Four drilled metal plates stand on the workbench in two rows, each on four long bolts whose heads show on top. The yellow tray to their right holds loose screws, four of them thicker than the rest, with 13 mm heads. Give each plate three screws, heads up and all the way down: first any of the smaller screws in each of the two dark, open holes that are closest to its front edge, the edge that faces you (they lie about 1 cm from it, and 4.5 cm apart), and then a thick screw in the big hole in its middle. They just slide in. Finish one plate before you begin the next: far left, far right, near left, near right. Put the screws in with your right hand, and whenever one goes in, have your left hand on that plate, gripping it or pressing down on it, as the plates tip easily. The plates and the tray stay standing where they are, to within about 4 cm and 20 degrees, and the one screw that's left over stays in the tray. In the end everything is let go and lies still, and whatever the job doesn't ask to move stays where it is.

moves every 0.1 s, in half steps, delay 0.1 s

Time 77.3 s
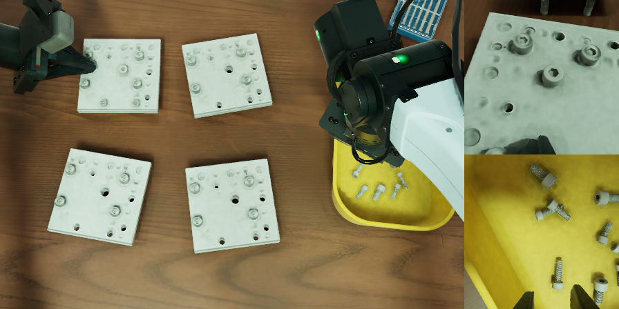C572 R549660301520597515582492444018 L452672334581559505511495401000

R553470499508532515500 L491530489493502509500
R551486492504534517500 L491530489493502509500
R541484495504528515500 L491530489493502509500
R529506494502530514500 L491530489493502509500
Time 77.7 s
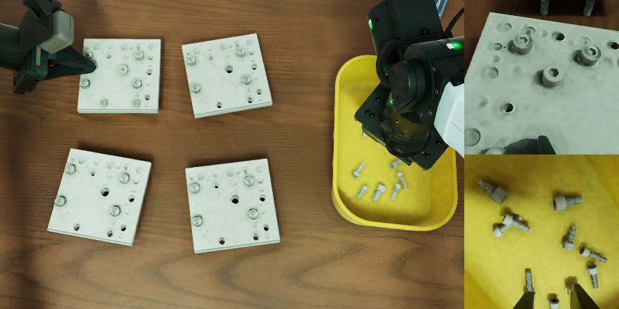C572 R558661300514599509572496430018 L452672334581559505511495401000

R517526494500528514500 L491530489493502509500
R517538492496530514500 L491530489493502509500
R514534498498526512500 L491530489493502509500
R510522503503522508500 L491530489493502509500
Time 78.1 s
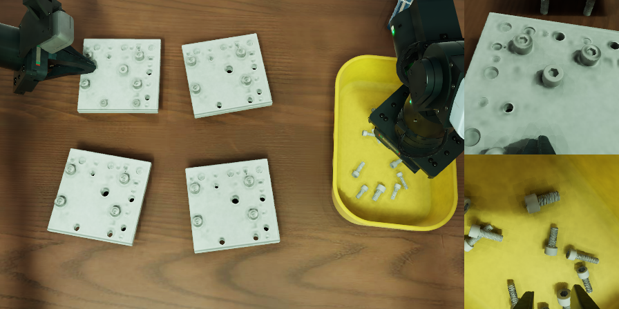C572 R559669298508600502563496423018 L452672334581559505511495401000

R507514507505518507500 L491530489493502509500
R509508507505516505500 L491530489493502509500
R511504507505516505500 L491530489493502509500
R511502507506514503500 L491530489493502509500
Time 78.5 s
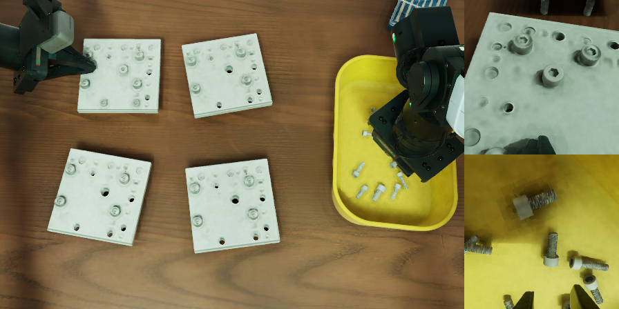C572 R559672298506600499559496419018 L452672334581559505511495401000

R509502507508512501500 L491530489493502509500
R509502507508508501500 L491530489493502509500
R509500507508508501500 L491530489493502509500
R509494507508506499500 L491530489493502509500
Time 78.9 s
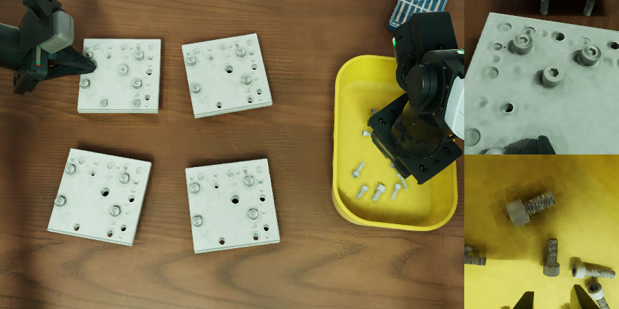C572 R559675298504600499557497418018 L452672334581559505511495401000

R509490507508506499500 L491530489493502509500
R509486509508506499500 L491530489493502509500
R509484509508506499500 L491530489493502509500
R511484509508504499500 L491530489493502509500
R511484509508504499500 L491530489493502509500
R509484509508504499500 L491530489493502509500
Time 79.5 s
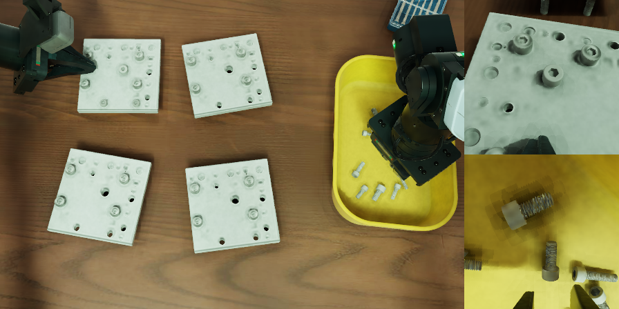C572 R560676298504600499556497417018 L452672334581559505511495401000

R505484507506502499500 L491530489493502509500
R503486504506502499500 L491530489493502509500
R503486504 L491530489493502509500
R503488504 L491530489493502509500
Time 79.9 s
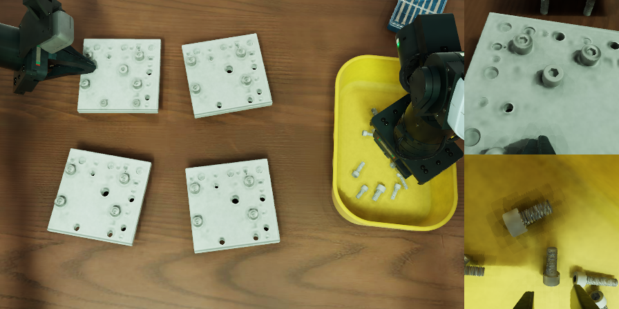C572 R560675298504600501555499416018 L452672334581559505511495401000

R502492502 L491530489493502509500
L491530489493502509500
L491530489493502509500
L491530489493502509500
R501508504 L496504498499500506500
R499518506500496500500 L499478504506500501500
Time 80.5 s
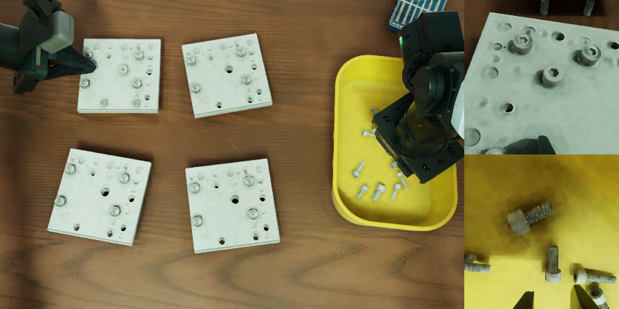C572 R560674299504600503555500416018 L452672334581559505511495401000

R499528506496496499500 L499452506512500502500
R498536498492494501500 L499430510518500504500
R499542494488496500500 L499408510523500507500
R500546488486496500500 L498388512527500508500
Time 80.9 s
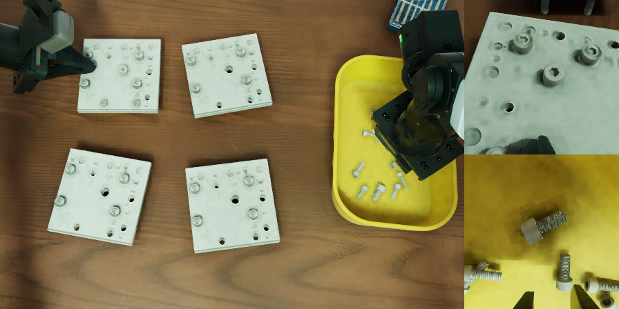C572 R560676300504600503555501416018 L451671334579561506510497401000

R500544488486496500500 L519380508524500501500
R500540488486496500500 L539386507519500496500
R499534490488496500500 L569410499511500495500
R499528492490496501500 L592430494505500493500
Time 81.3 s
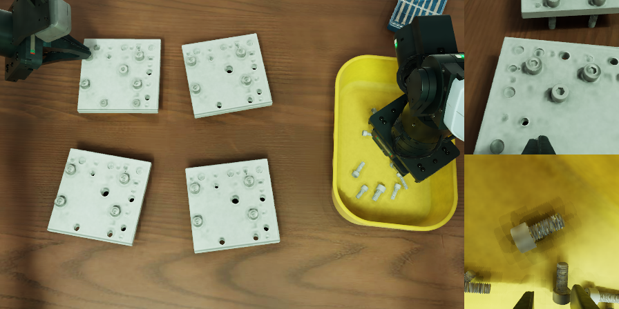C572 R560679299504600500555498416018 L454664336577563510509504401000

R499524494492496501500 L594436488501498492500
R499522494492496501500 L594436488499496492500
R499518496494496501500 L590434489499494490500
R498508498 L590436489499494490500
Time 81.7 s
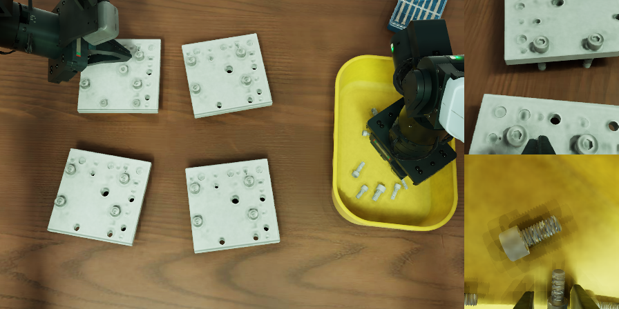C572 R560681298504600497556495417018 L471665335578562508508503400000

L591442485497494490500
L587444485495494491500
L576446486495494491500
L556440491499494492500
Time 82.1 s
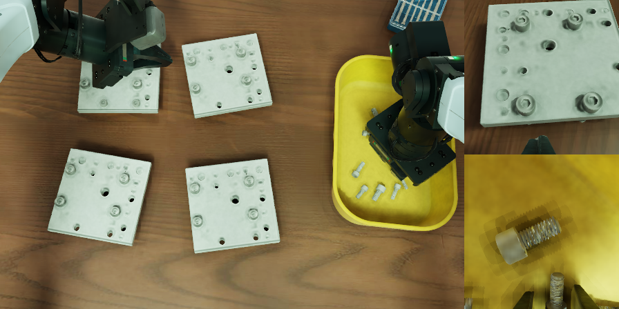C572 R560681298504600497557495418018 L484667333578562507509500400000

L541446493501496492500
L533448496503496490500
L531452496503498490500
L529454492503500492500
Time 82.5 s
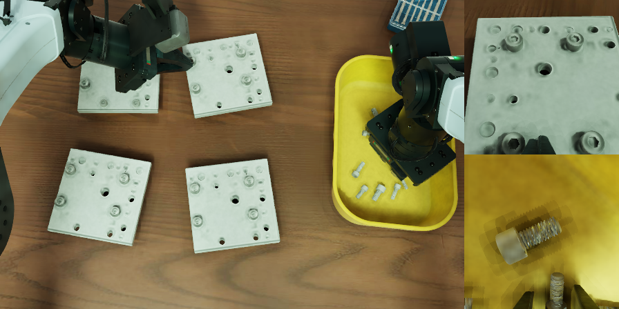C572 R560681298504600497557495418018 L488669333578562507511498401000

L527454493503500492500
L523456495505500493500
L517460494503500492500
L513464494503500492500
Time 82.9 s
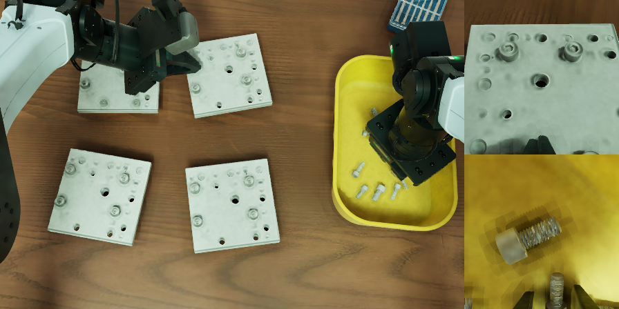C572 R560681298504600497557495418018 L490670333579561507511497401000

L511468495503500492500
L511468493503502492500
L511466493503502492500
L511464493503502492500
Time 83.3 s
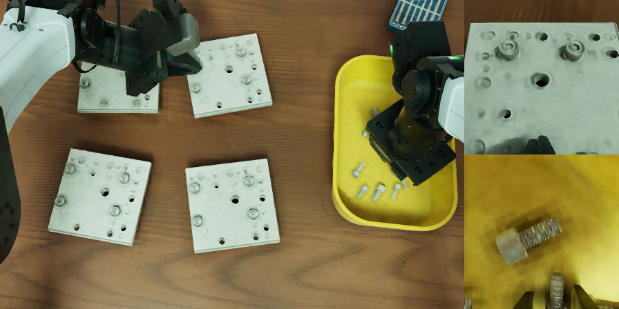C572 R560681298504600497557495418018 L490670333579561508512498401000

L511464493503502492500
L511464493503502492500
L511464493503502492500
L511464495503502492500
L510462497505502493500
L508464501505502495500
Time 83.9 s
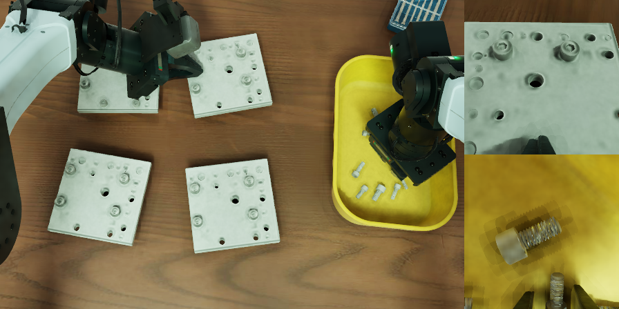C572 R560681298504600497557495418018 L491669332580560507511496401000

L504470502504500497500
L502482502
L500494502
hold
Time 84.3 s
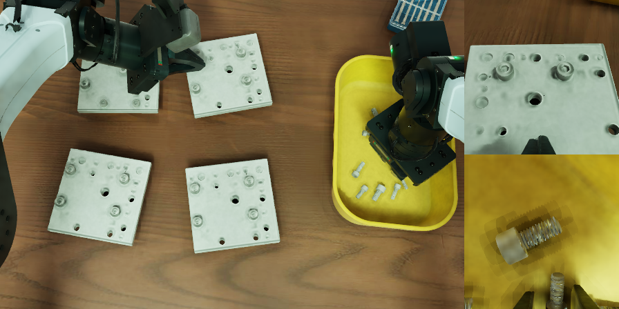C572 R560681299504600497557495418018 L492666332581558508511498401000

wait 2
R500502500500500500494
R500502500500500500494
R500500498500500500491
R502500496498500498493
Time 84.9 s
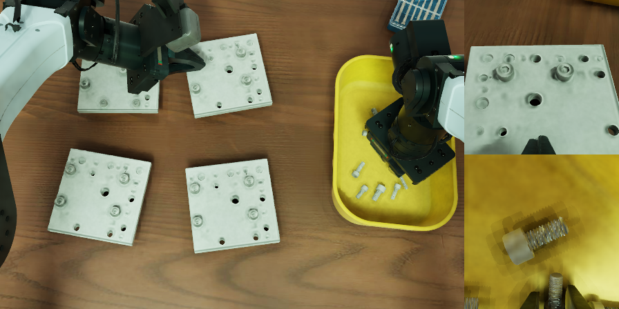C572 R560681299503600498557496418009 L492666332581558508511498401000

R502500496498500498495
R502500496498500498495
R502500498500500498495
R501478506508500499504
R502456512514500498500
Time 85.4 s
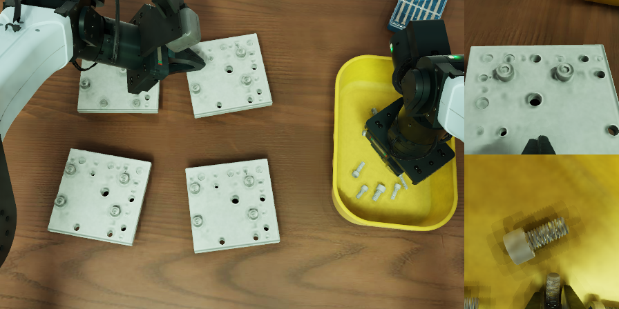C572 R560681299503600498557496418009 L492666332581558508511498401000

R502430518522500499500
R501404526530500500500
R501412522524510499500
R502436516514520500500
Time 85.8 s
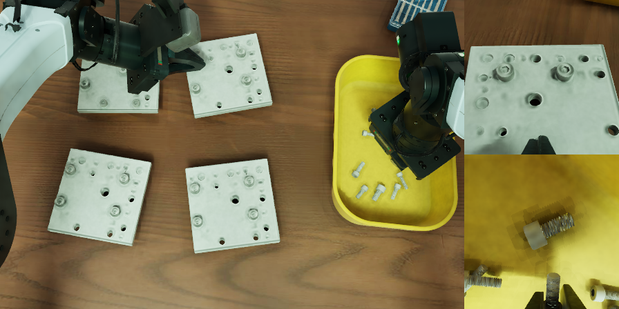C572 R560673301503600505555503417009 L492666332581558508511498401000

R502456514504530502500
R502458518504538502500
R501470522501542504500
R502482518499544504500
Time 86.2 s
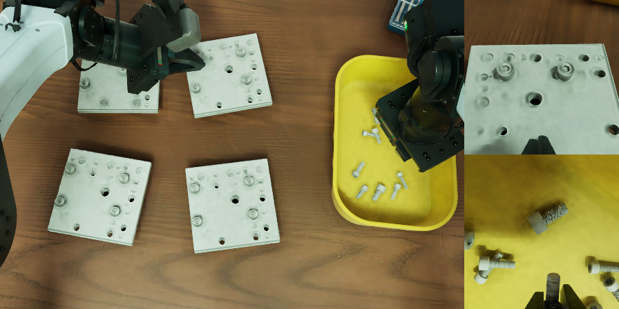C572 R560670302503600503544501410009 L492666332581559508511498401000

R502490516499544506500
R502492516499546508500
R500490516501540508500
R500490514501534506500
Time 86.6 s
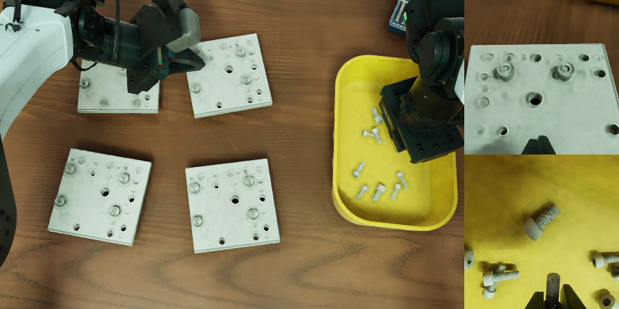C572 R560671303501600498525498403009 L492666332581559508511498401000

R499504508506522501500
R499518504510514497500
R501528496511510495500
R502518486505506495500
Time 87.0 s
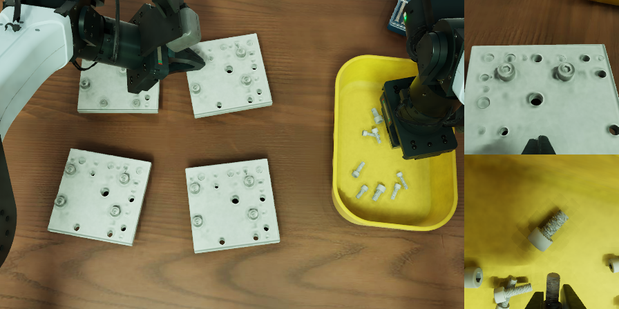C572 R560676304500600500517500401009 L492666332581559508511498401000

R503508490503504494500
R502504496501502496500
R502506496
R503510494499502496500
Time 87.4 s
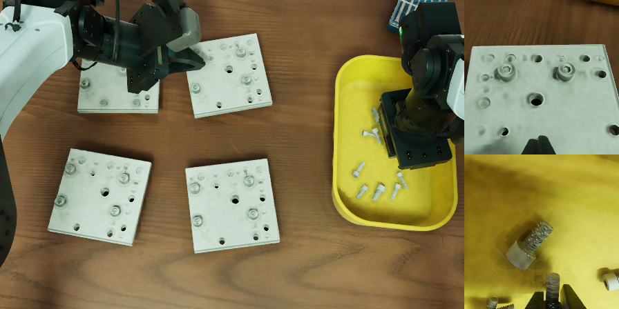C572 R560678303501600499516499401009 L492666332581559508511498401000

R503514492497502496500
R503514492497502496500
R503510494
R502506496
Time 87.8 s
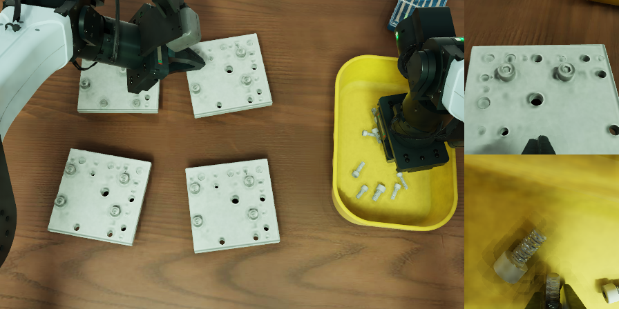C572 R560681302501600496515496401009 L492666332581559508511498401000

R502504496499502496500
R502502496
hold
hold
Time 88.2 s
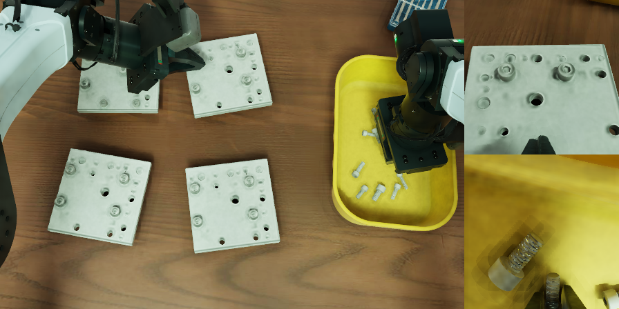C572 R560681301501600496515496401009 L492666332581559508511498401000

hold
hold
hold
R502498500500500498514
R500498500500498498512
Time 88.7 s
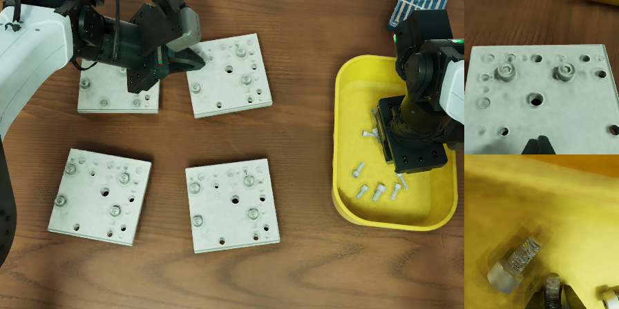C572 R561681301503600495514494401016 L492666332581559508511498401000

R500500500500498500507
R499500504
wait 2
R498476512510500503500
R495452520518500504500
R495426526526498505500
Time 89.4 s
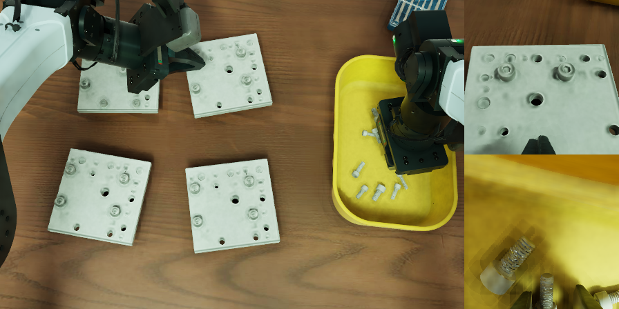C572 R561680302503600497514497401020 L492666332581559508511498401000

R495402526530498504500
R493404523530498504500
R494420515524498505500
R497446508514454500500
